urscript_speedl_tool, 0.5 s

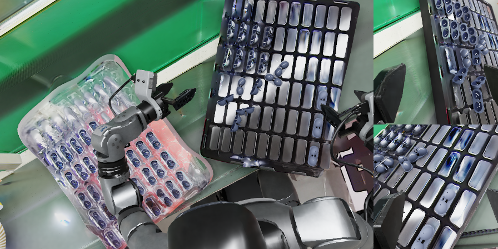R 225 723 128, -43 55 71, 90 22 38, 80. L -143 717 171, 59 54 60, 79 -53 -31, 80. Camera 864, -17 98 11, 98 18 0

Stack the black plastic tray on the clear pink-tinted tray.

speedl(in_tool([-0.008, 0.006, 0.012, -0.04, -0.04, 0.05]), a=5) # right
rq_move(0) # right
speedl(in_tool([0.000, 0.028, 0.054, -0.10, -0.08, -0.05]), a=5) # left
rq_move(0) # left
